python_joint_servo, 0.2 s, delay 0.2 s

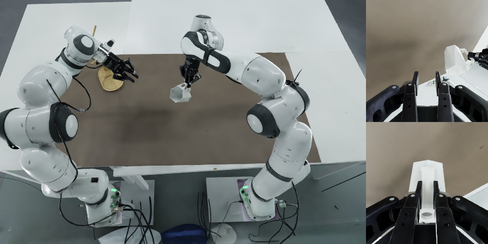R joints 25 18 2 -87 17 96 73, 498 -56 207, -30 19 -93, -71 -70 9, 17. L joints -6 4 -3 -109 -44 97 -2, 521 219 239, -21 -69 -69, 27 -72 64, 30. Camera -183 -6 1118, 45 -2 -89, -3 -100 0
right.servo_j([0.444, 0.322, 0.034, -1.520, 0.302, 1.673, 1.266])
right.gripper.move(0.017)
left.servo_j([-0.101, 0.070, -0.055, -1.897, -0.776, 1.687, -0.033])
left.gripper.move(0.030)

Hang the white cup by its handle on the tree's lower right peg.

right.servo_j([0.521, 0.433, 0.015, -1.341, 0.281, 1.748, 1.517])
right.gripper.move(0.000)
left.servo_j([-0.117, 0.097, -0.078, -1.953, -0.906, 1.738, 0.015])
